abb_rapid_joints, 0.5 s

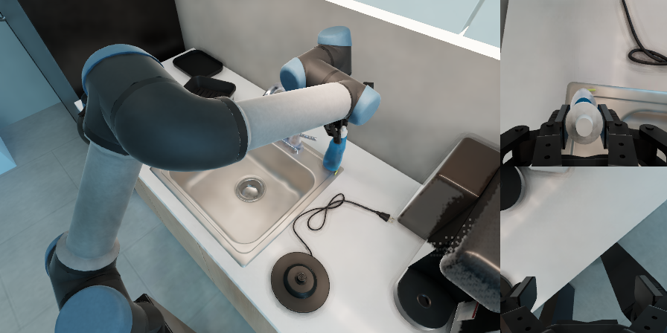R joints -204 -117 113 -87 -91 17, 327 -253 304, -1 -1 -100, -66 -75 1, 85. L joints -187 -54 71 -111 -108 75, 743 220 156, 3 -31 -95, -99 -12 0, 25. Camera 150 -7 746, 43 45 -79, 71 -70 -1
T_ROB_R: MoveAbsJ [-203.8,-116.8,113.4,-86.6,-90.6,17.2], vmax, fine, tool0;
T_ROB_R: g_MoveTo 85.0;
T_ROB_L: MoveAbsJ [-186.9,-54.3,70.6,-110.7,-107.5,75.4], vmax, fine, tool0;
T_ROB_L: g_MoveTo 25.0;

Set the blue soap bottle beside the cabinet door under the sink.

T_ROB_L: MoveAbsJ [-187.1,-64.8,83.8,-115.4,-107.1,69.2], vmax, fine, tool0;
T_ROB_L: g_MoveTo 0.0;
